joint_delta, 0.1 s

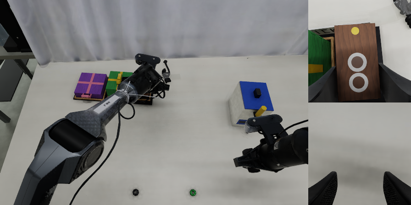R joints 12 81 -46 0 51 2, 255 -242 127, 16 3 -99, 18 -98 0, 53. L joints -29 144 -122 26 51 -38, 546 75 61, 52 12 -85, -4 -99 -16, 42. Camera 75 18 655, 56 3 -83, 5 -100 0

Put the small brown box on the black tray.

R500500500500500500501 L494507497496510499489
